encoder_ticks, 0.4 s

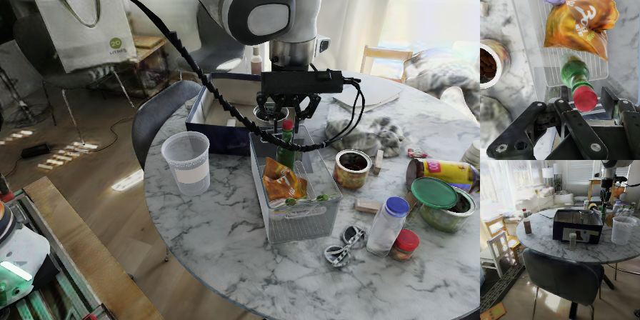R joints -25 24 0 -104 1 129 -66, 589 -265 162, 0 0 -100, -64 77 0, 45. Camera 133 -579 569, 51 53 -68, 69 -73 -6
1767,2323,2052,864,2063,3520,1300,45

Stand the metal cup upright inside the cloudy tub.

1768,2312,2050,854,2062,3520,1300,45
